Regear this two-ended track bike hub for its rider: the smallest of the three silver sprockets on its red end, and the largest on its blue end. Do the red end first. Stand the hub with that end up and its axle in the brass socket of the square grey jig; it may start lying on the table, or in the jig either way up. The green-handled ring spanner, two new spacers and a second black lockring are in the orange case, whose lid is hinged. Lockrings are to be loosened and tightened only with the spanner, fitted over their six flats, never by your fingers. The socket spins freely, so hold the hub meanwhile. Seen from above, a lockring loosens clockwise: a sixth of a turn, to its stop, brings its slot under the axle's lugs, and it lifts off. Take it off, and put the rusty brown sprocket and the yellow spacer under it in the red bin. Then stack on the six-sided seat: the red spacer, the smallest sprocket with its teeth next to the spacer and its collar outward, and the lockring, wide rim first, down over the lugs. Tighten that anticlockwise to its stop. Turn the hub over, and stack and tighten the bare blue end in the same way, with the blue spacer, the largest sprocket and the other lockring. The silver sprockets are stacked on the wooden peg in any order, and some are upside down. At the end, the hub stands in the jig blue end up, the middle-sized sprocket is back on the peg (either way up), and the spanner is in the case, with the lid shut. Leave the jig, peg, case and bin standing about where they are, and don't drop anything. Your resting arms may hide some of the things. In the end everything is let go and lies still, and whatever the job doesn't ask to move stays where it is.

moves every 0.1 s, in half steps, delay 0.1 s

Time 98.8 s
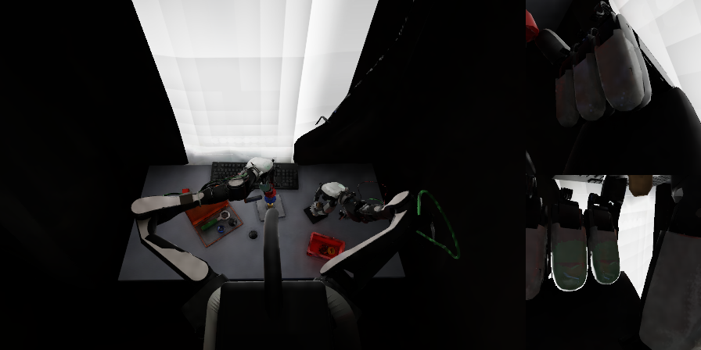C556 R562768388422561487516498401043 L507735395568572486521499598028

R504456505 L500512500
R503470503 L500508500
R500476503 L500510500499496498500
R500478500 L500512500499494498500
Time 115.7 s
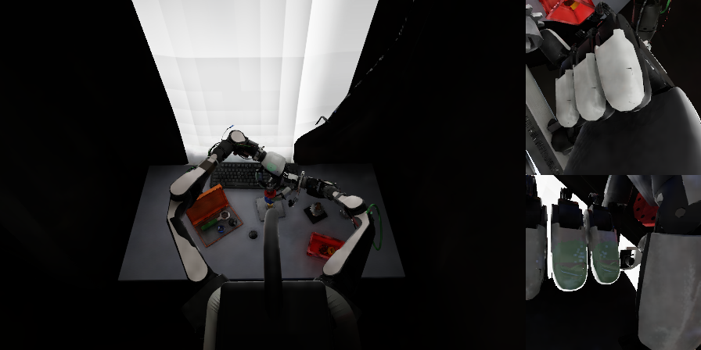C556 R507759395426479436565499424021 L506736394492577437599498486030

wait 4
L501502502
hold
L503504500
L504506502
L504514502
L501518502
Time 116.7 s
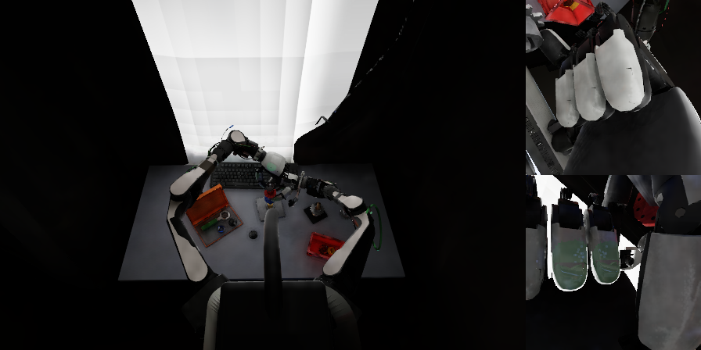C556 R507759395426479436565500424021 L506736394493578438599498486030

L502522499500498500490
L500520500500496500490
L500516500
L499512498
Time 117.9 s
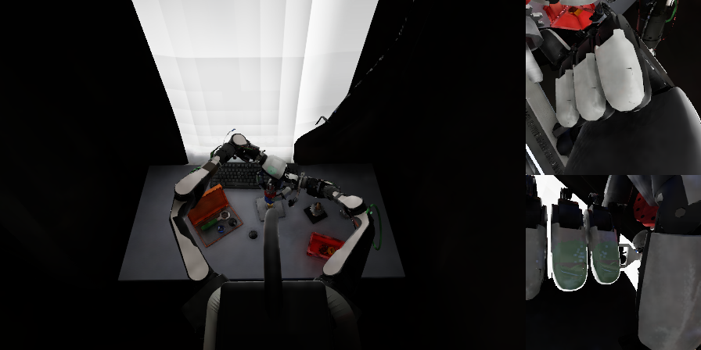C556 R507759395426479436565499424021 L507742395492578438599498484030

hold
hold
hold
L500504500498500501506
L500506500
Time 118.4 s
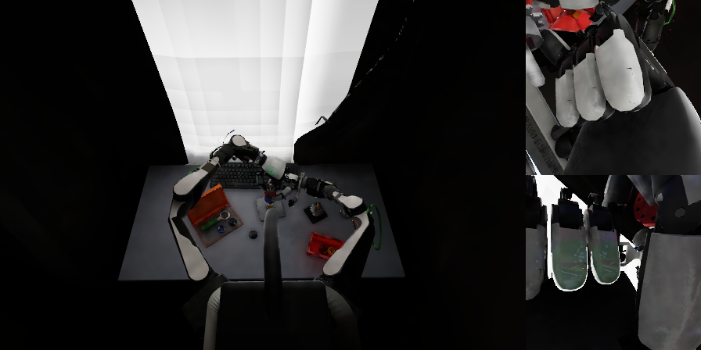C556 R507759395426479436565499424021 L507743395493578438599497486030

L500508497500500500514
L500508500501500502506
L500504500501500502509
L500502500500500500510
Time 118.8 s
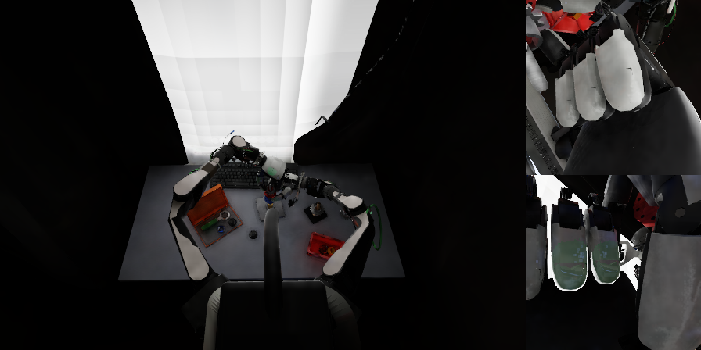C556 R507759395426479436565499424021 L507744395493578438599498486031

L500494500500500500513
L500488500500500500511
L499468498500500500509
L497450500500500500507
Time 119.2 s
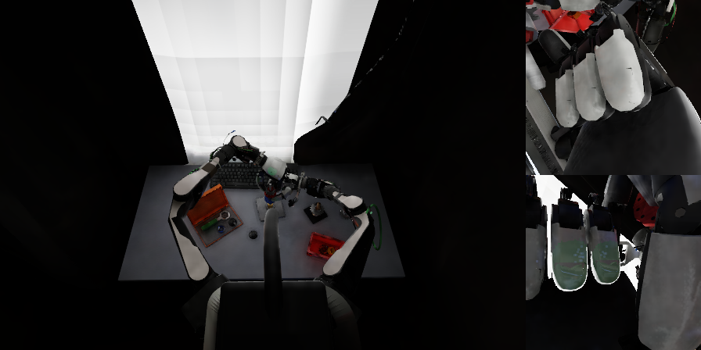C556 R507759395426479436565499424021 L507743394493578438599498486038

L497438500502502499506
L497434500502502499505
L492458478502506499505
L488482458502510499500
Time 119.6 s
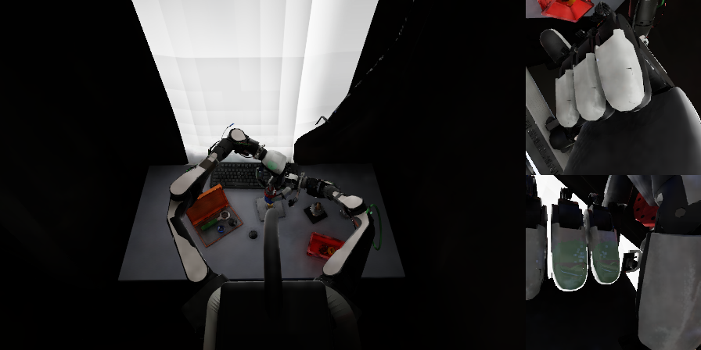C556 R507759395426479436565499424021 L507732394493578438599497485040

L481512437500514500505
L477530433500514500500
L476538434500512500500
L474544438500510500500
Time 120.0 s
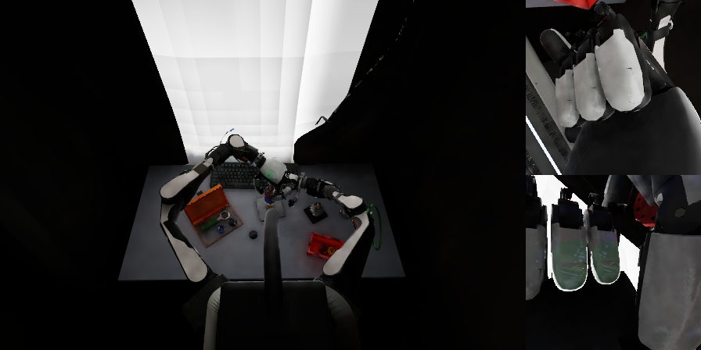C556 R507759395426479436565499424021 L505734383488578439597496476041

L472548442499510498500
L470550446497508500500
L470556455497506503500
L471560462498506504500
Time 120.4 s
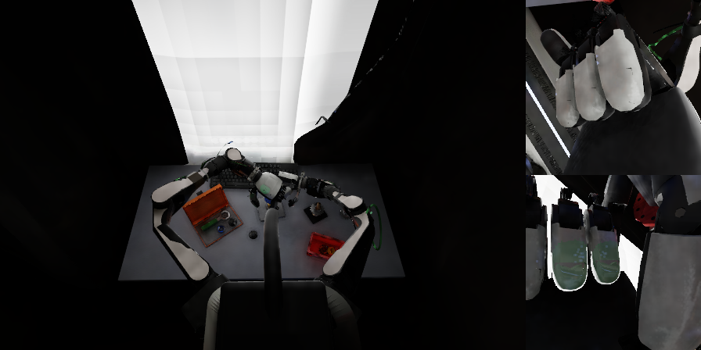C556 R507759395426479436565499424021 L500743372485579440595495470041

L472560466497504505500
L474562469495502504500
L475568474495502504500
L476564478495502504500
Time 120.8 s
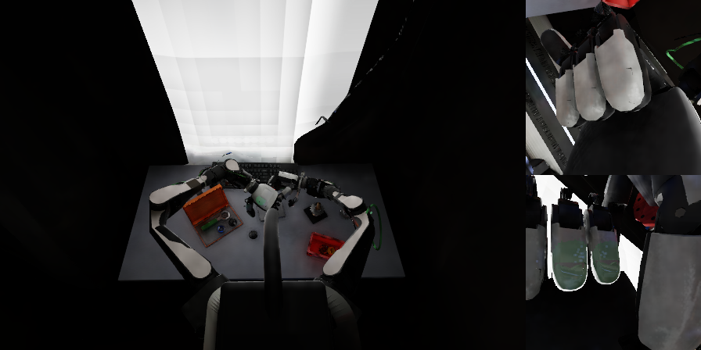C556 R507759395426479436565499424021 L496754367482578440594496467041

L476566481495502507500
L480568483494502505500
L480568486497502505500
L488542489
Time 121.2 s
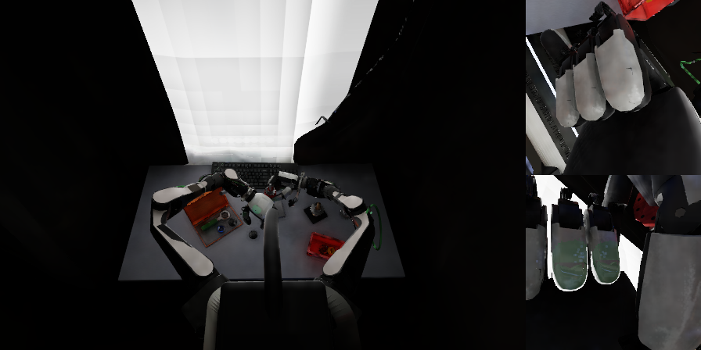C556 R507759395426479436565499424021 L491767363479576439594498465041

L492534491
L495534497498500501500
L492538494
L493532495
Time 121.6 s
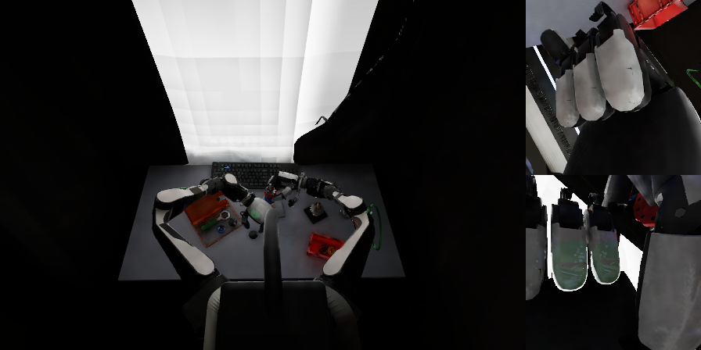C556 R507759395426479436565499424021 L490774362478576438594499465041

L496524495
L497520497497500503500
L497514497
L499514498
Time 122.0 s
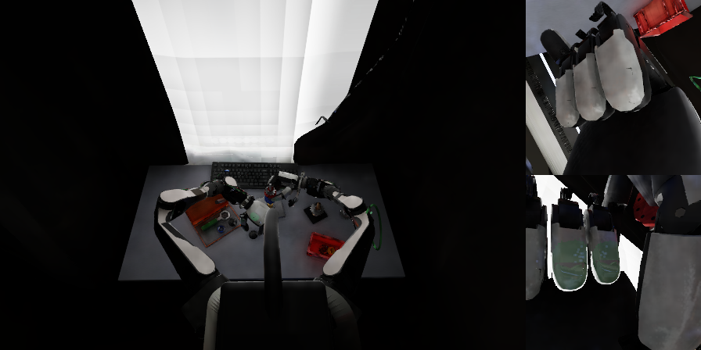C556 R507759395426479436565499424021 L489778361477575438594500465041

L499514498
L497516500
L499516498
L500510500
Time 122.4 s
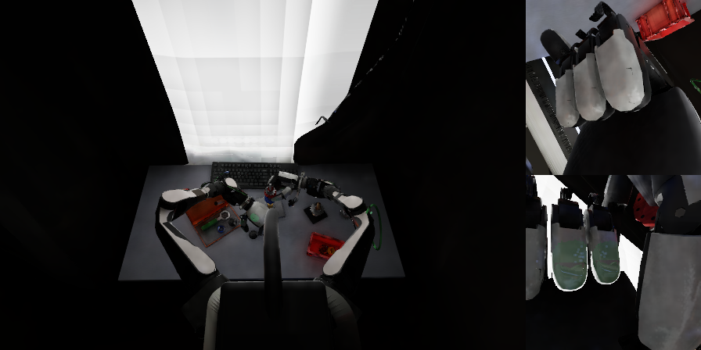C556 R507759395426479436565499424021 L488781361477575438594500465041

L502504499
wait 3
L500504500
L500506500
L500512500500498500500
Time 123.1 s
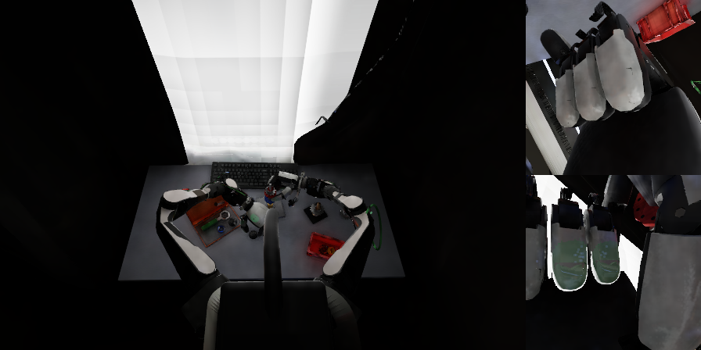C556 R507759395426479436565499424021 L488782361477575437594500465041

L500516500
L500512500
L498512501
L500514500
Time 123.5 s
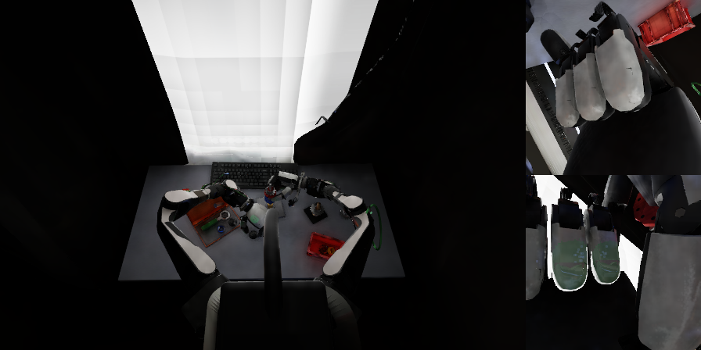C556 R507759395426479436565499424021 L488784361477574437594500466041

L500518500500498500500
L499512498
L500510500
L500510500
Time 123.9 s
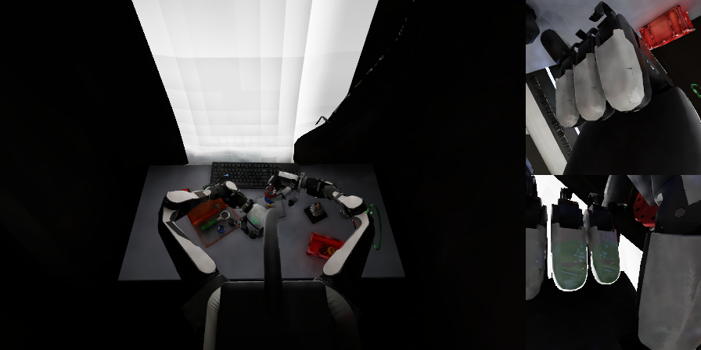C556 R507759395426479436565499424021 L488786361478575437594499467041

L500508500500500500473
L500504500498500501473
L500500500500500500481
L500500500500500500492
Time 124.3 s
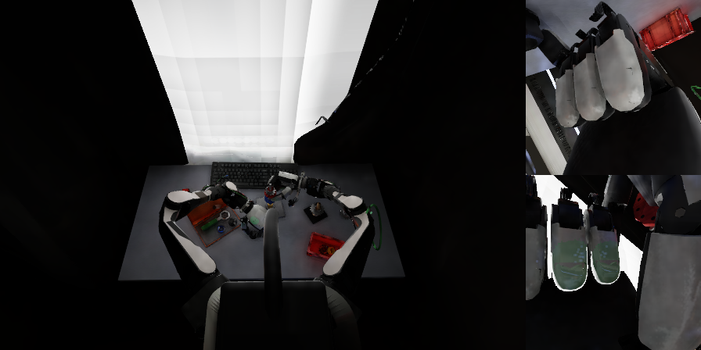C556 R507759395426479436565499424021 L488787361478574437594499467028

L500500500500500500493
L498500501500500500493
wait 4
L500496500
L500492500
L500480500
L501468502
L501446507502498499490
L500432513502496499490
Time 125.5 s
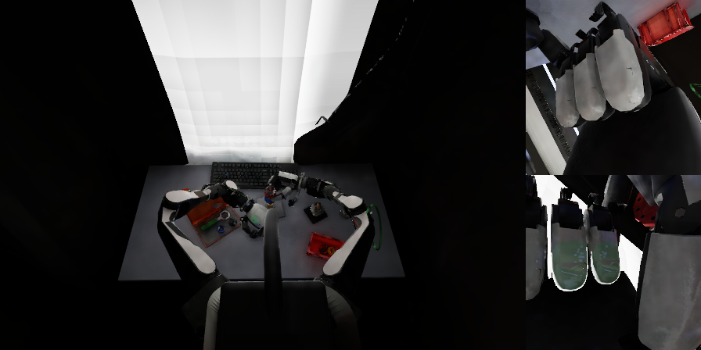C556 R507759395426479436565499424021 L489783361478574436594499467028

L500412521503490497490
L499402530505488496490
L500396534503486495490
L500394537503486495490
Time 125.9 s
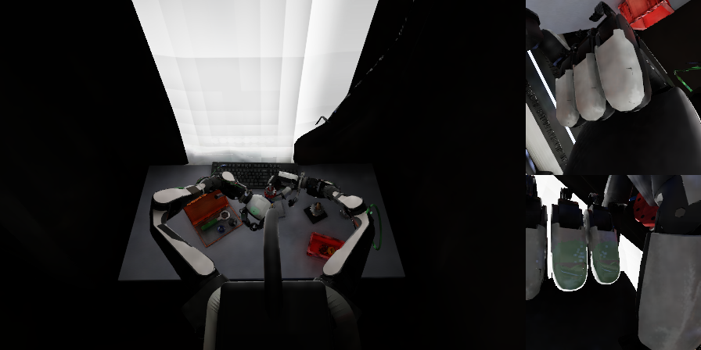C556 R507759395426479436565499424021 L489767364483574435596498473028

L504396539505484493490
L505398540505484493490
L512406545505484496490
L518412553505484496490
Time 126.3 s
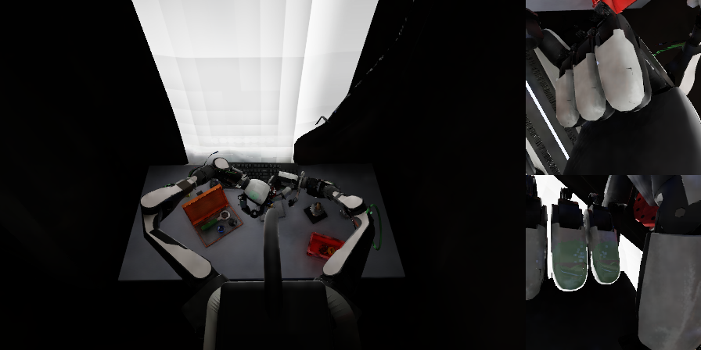C556 R507759395426479436565499424021 L490748371492574434598496483028

L530422561503482497490
L541430567502482499490
L547446565502484499490
L545458553503488500490
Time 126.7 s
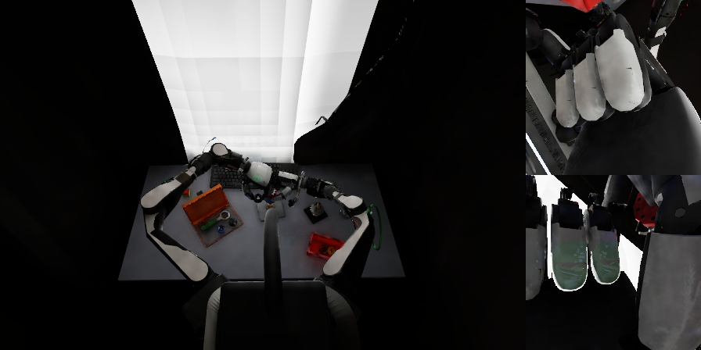C556 R507759395426479436565499424021 L495734381500574433600495495028

L538472541501492502490
L527480532501494502490
L525486526500494500490
L521490524500494500490
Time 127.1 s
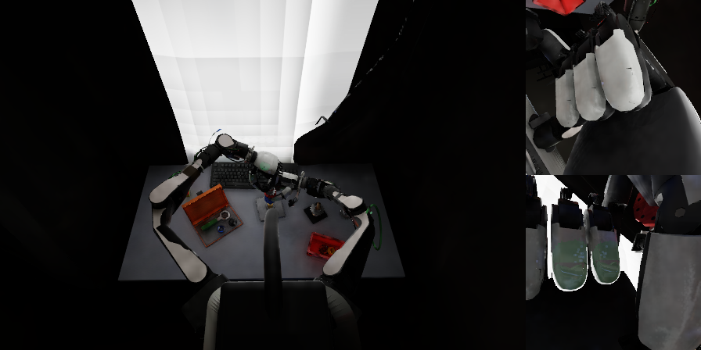C556 R507759395426479436565499424021 L501728389504575434600496502028

L517494520
L514494517500496500490
L513496512
L513496512500496500490
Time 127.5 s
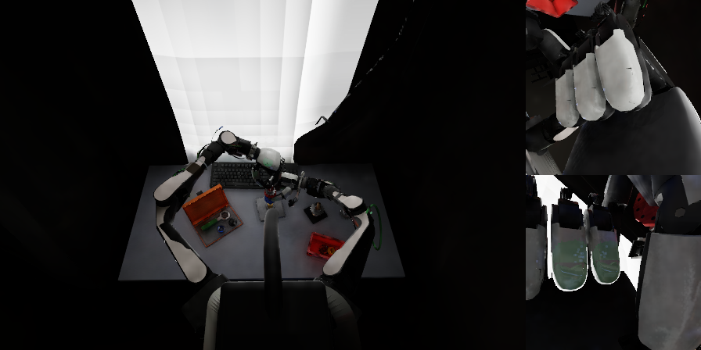C556 R507759395426479436565499424021 L504727392506574433600496504028

L511496509
L509500511
L508504509498498501490
L505504506
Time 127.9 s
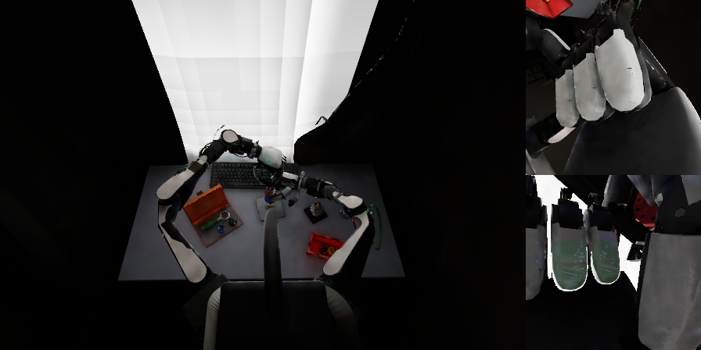C556 R507759395426479436565499424021 L506727394507574434600496506028

L504502502
hold
hold
hold
